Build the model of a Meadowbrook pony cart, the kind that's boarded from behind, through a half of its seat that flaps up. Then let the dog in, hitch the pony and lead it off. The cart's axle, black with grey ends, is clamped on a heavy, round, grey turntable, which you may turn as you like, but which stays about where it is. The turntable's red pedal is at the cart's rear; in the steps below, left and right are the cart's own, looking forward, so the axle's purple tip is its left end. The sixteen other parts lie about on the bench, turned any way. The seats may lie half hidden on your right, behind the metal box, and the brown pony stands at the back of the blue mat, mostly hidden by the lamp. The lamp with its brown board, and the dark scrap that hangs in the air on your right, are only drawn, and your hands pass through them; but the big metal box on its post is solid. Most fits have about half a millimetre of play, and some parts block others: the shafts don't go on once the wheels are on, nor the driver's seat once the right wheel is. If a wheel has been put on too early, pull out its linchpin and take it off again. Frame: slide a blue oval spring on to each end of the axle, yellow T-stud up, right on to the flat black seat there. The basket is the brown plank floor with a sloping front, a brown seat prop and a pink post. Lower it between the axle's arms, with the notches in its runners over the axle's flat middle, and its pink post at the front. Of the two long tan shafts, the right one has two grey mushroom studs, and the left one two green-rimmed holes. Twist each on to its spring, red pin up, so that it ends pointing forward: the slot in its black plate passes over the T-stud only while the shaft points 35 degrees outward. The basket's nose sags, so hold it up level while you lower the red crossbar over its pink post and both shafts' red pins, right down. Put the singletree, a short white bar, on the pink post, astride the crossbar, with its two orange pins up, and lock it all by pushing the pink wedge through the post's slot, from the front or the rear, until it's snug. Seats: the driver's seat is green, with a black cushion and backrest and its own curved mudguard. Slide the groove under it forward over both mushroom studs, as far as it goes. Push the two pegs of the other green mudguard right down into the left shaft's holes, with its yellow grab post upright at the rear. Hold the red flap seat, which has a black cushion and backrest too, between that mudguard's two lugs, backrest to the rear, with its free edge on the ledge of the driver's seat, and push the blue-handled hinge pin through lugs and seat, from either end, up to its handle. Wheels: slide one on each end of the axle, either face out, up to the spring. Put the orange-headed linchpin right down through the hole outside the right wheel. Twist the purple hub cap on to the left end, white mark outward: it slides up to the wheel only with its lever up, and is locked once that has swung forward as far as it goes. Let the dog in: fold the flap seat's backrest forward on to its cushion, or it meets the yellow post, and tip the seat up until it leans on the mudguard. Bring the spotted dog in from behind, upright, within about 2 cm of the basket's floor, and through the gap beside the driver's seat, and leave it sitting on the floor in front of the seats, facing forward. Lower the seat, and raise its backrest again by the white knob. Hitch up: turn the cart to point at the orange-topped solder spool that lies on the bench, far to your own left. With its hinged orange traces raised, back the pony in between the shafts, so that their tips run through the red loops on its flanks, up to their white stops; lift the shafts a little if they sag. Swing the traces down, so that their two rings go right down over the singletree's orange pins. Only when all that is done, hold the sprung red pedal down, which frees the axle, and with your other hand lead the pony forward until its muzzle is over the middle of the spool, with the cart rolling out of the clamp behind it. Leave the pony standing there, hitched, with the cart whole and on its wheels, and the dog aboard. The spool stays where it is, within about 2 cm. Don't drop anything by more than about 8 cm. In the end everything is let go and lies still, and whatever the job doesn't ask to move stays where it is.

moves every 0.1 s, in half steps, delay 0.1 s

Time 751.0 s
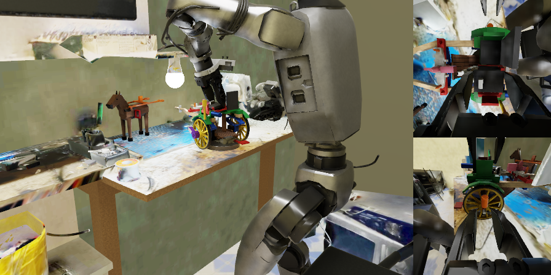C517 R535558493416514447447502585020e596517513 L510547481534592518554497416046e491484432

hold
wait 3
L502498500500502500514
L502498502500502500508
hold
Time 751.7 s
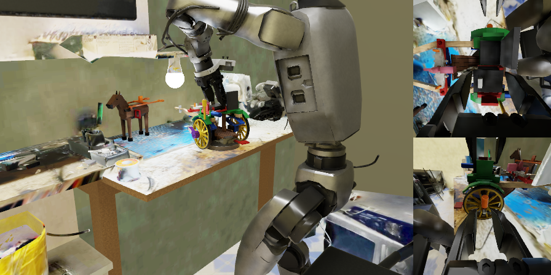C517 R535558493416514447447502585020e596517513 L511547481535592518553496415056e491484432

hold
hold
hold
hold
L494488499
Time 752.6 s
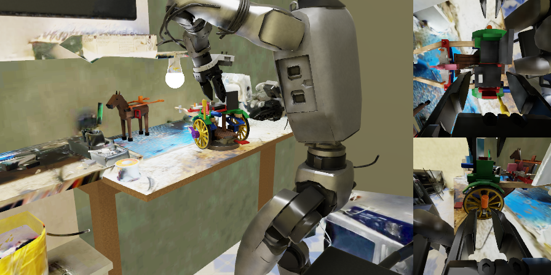C517 R535558493416514447447502585020e596517513 L509543480534592519553498416054e491483431

L499490496
L502496498
hold
hold
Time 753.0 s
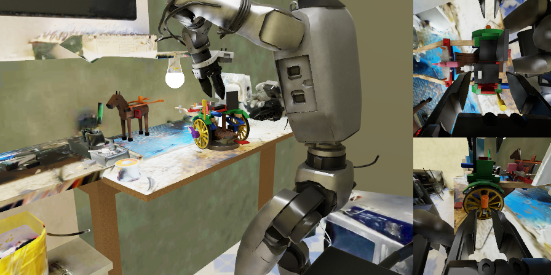C517 R535558493416514447447502585020e596517513 L509542480534592518553497416054e491482430

hold
hold
hold
hold
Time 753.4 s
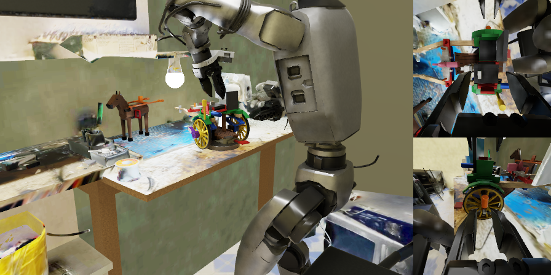C517 R535558493416514447447502585020e596517513 L509541480534592518553497415054e491481429

hold
R509494506502496498500 L491494494504502501472
R518488510506494499500 L484488488508502502472
R526484514509492498500 L479486483512504503483
R526482512508492500500 L479488481510506502500
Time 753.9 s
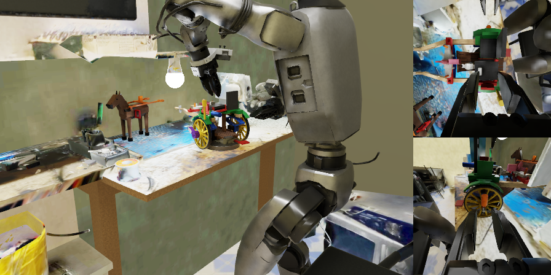C517 R537557495417516446445500584020e597515514 L507540479534592522554500416027e491481426

R527480510508490500500 L479488481510508502500
R525482509506490499500 L481488484510508502500
R527482510506490499500 L481488482510508502500
R519486508504494499500 L486492487508506502500
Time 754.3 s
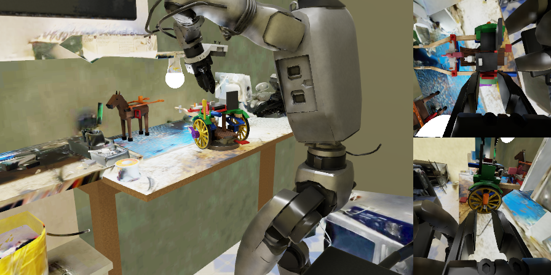C517 R543554497421520442440496580020e599510515 L503536475534590528551507414026e492482419

R516482510506496499500 L489494485507508504500
R516480510508494500500 L493496484507508504500
R522478511510492500500 L492496480509508504500
R523476509510490500500 L494496480509510504500
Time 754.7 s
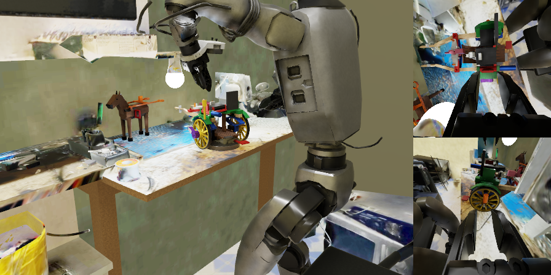C517 R545551499423523441438492578020e601506515 L502535473534589532548513413026e493482414

R525476509509490498500 L492498480509510504500
R523476509509490498500 L494498482510510502500
R521480509508492500500 L496500483508510502500
R516476510508494500500 L498502483508510502500
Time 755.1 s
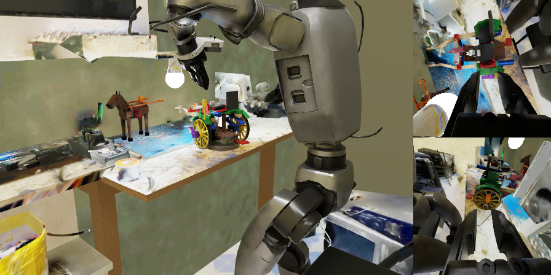C517 R549548501427527437433489573020e602502516 L500533471533587536544519412026e494483409

R514472511510494500500 L499506485508510502500
R514470511510494500500 L501508486508510502500
R514472511510492502500 L503508486508510502500
R512470511510492502500 L501506486510508502500
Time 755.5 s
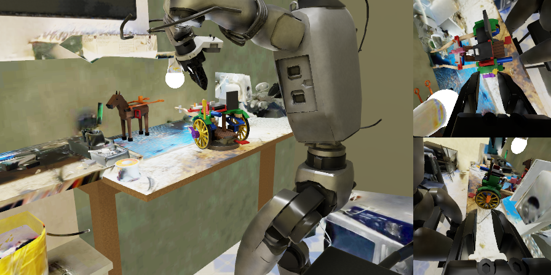C517 R552543502430531436429485569020e604497515 L499533469534585540539525412026e495484406

R512468513512494503500 L503506486510508500500
R508474510510496502500 L503508488506508499500
R506474510510494502500 L504508491506508499500
R507470508509494504500 L502510492508508502500
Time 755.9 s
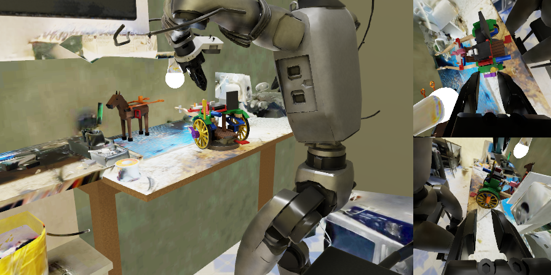C517 R554538503434535434426480564020e605492514 L500533467535583544534532412026e496485402

R506466510511494504500 L502510492510506502500
R506466510511494504500 L502510492512508503500
R504464509511492504500 L502510490512508501500
R506464510512492503500 L502510490510508500500
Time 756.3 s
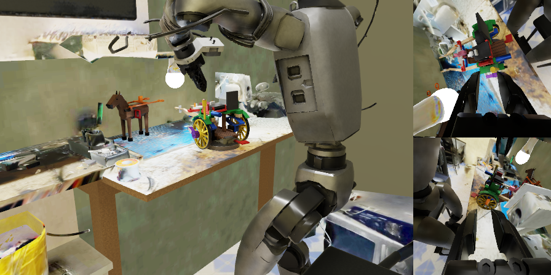C517 R556533505437539433423475558020e606488513 L500533466535580549530540413026e497486401

R503474507508496502500 L502508492506504499500
R498476510508494502500 L501510494508506502500
R491474512509490504500 L502512492512506503500
R488468516513488505500 L502514492516508503500
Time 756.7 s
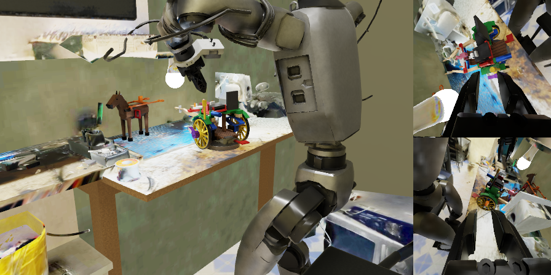C517 R556528505441541431420471552020e606485512 L500533465535577553526546415026e498487399

R488468516514488503500 L504512493518510502500
R491476514510494502500 L503510495512508501500
R484482517510496502500 L504510493508506500500
R477486520510496502500 L503510495508504500500
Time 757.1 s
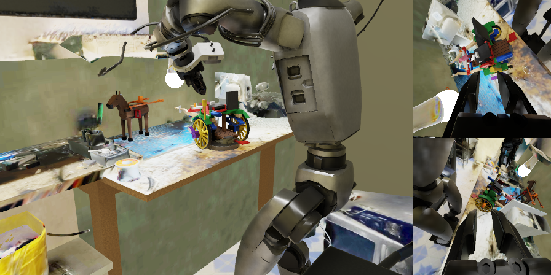C517 R555524506445545430417467544020e606484513 L500534465536572559521555419026e499488398

R469486522514496503500 L504512493510506500500
R469488522512496501500 L504510493510506500500
R471490522514494501500 L502510492510506500500
R471490522512494501500 L503510495510504500500
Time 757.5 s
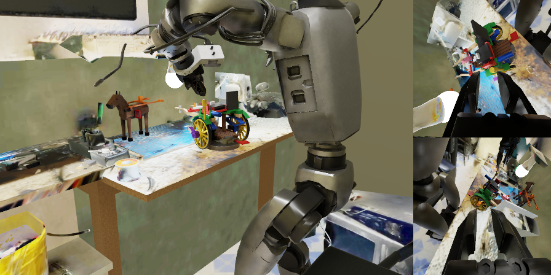C517 R550523509447549430415463539020e604485514 L500534465537569562517560422026e499488398

R477490520512496501500 L503512495508504500500
R476488515512496501500 L503510495508504500500
R473486513512496503500 L504512493508504500500
R467484511512494503500 L506512493510506500500
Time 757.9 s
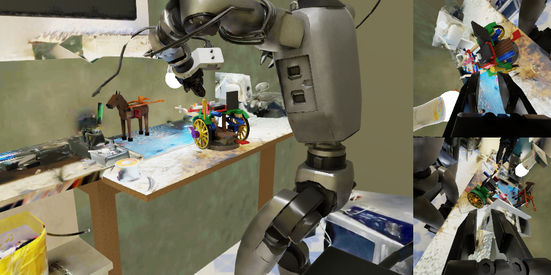C517 R546521511450553431414461533020e601486516 L500535465537565566514566426026e499488397

R467482511512494503500 L506512493510506500500
R467482511514492503500 L506512493510506500500
R467482509514492501500 L506512493510506500500
R477486509510496502500 L506510493506504499500
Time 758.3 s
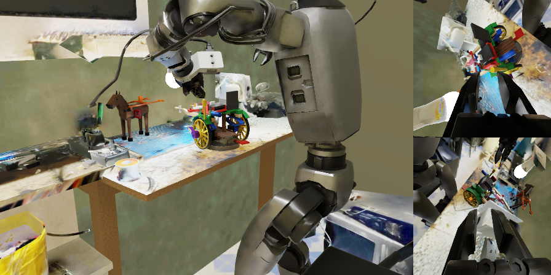C517 R540519512454558433412459524020e597487518 L500535465539560570510573432026e499489398

R476488505508496500500 L506510493507504497500
R471488500508494500500 L506510493509504498500
R464486496512490501500 L506514491511506498500
R466486497512490501500 L506512491511506498500
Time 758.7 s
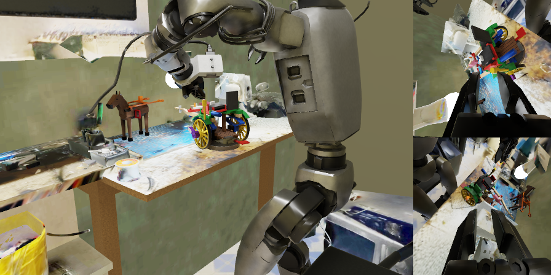C517 R536518511459562433411459517020e593487519 L500536464540555573507578437026e498489398

R466488497513490499500 L506512491511508498500
R470488498510494500500 L504510491509506498500
R470490496511494498500 L504512491510506500500
R471492494511492498500 L504510493512506501500
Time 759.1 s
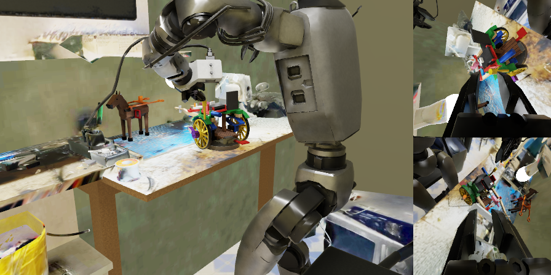C517 R532518510464567435409460510020e588487520 L500536464542550576504582443026e497490399

R466494489511490498500 L504510491512508501500
R468494489511490496500 L504510491512508501500
R468494489513490497500 L502510490513508499500
R477494493509494498500 L504510493508504500500
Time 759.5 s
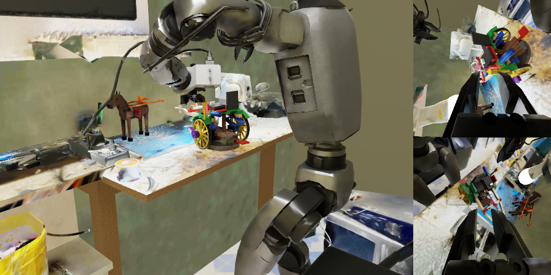C517 R527518508470571437407462501020e583487521 L501537463545544577501587450026e497491400

R479498491509494498500 L502510492508504500500
R478500487511492498500e472482496 L502508490512506501500
R471502482513490497500e464478494 L503512488512508501500
R473506484511490494500 L501512488512508503500
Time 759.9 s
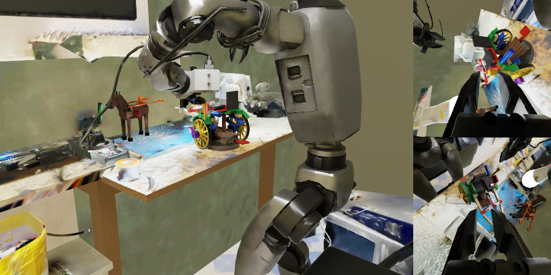C517 R523519505477577441406466492020e578485520 L501537462548538579498591458026e496492401

R475508482510492494500 L500510490512508503500
R475506484511492494500 L502514490511508504500
R475506484513492497500 L503516488513508505500
R474506480513490497500 L504518489513508505500
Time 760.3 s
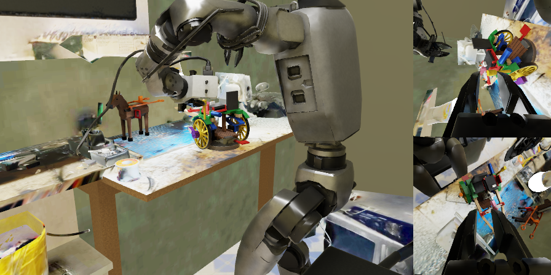C517 R520522501486581444405472483020e572484519 L501538462551532580493594467026e495493403

R473504482515492497500 L504518489513510505500
R473502484513492497500 L504516489511508504500
R475504484513492499500 L507524487511506506500
R477506485515492499500e467480483 L509530486510506508500
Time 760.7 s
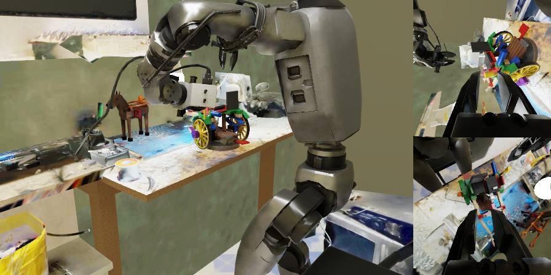C517 R517524498492585449406476476020e567483518 L502540461554527579488596475026e494495404

R477506483517492498500e465476480 L514536485510506510500
R478508481515492497500 L514538485510506510500
R479508481509494498500 L512534484509504508500
R477506483513494499500 L511522488505504503500
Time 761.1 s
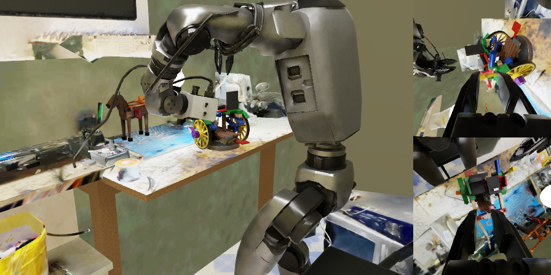C517 R514527494499590456407483468020e560481515 L503545459555524580480597484026e494497404

R477506483516492499500 L506514489
R476508480518490500500 L506510491
R477508483516490499500 L506510489495498497500
R480504488512494501500 L506510489495498497500
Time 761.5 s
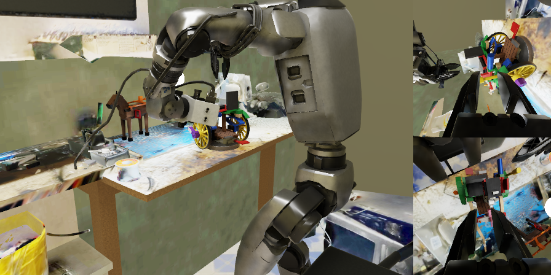C517 R512530490504594465409489460020e556480512 L503545459556523580478597487026e493498404

R480502489512496501500e476484477 L504510489495498497500
R480502488514494501500e475480474 L506510491495500495500
R481506484512494501500 L506510489495500495500
R483506484510494500500 L504510491495498495500
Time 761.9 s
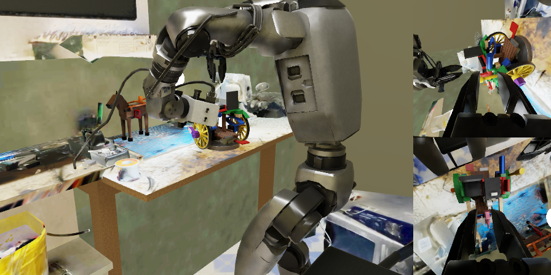C517 R510533488508596473411494454020e551479508 L504546459556524580478597487026e493498404

R482502488510496502500 L504510489495498495500
R482500490510496502500 L504510489495498495500
R485498495510498502500 L504508491495498495500
R485498493508498502500 L504508491495498497500
